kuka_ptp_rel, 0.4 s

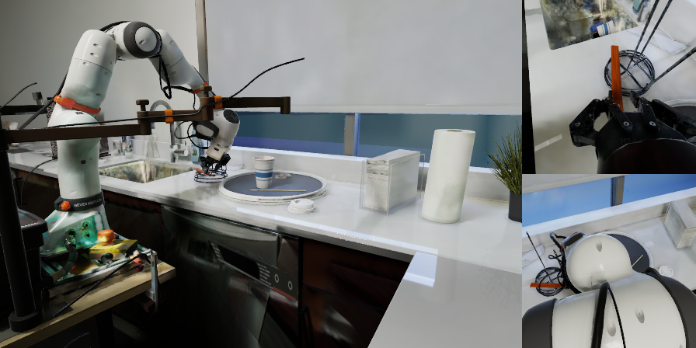R joints -9 21 7 -123 64 137 53, 595 87 66, 21 63 -75, 95 -31 0, 43. Camera -407 -1067 395, 74 63 -23, 65 -76 -2

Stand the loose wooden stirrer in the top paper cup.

PTP_REL {A1 1.30, A2 -7.12, A3 -2.80, A4 -4.06, A5 -16.00, A6 2.78, A7 3.77}
GRIP(42.1)
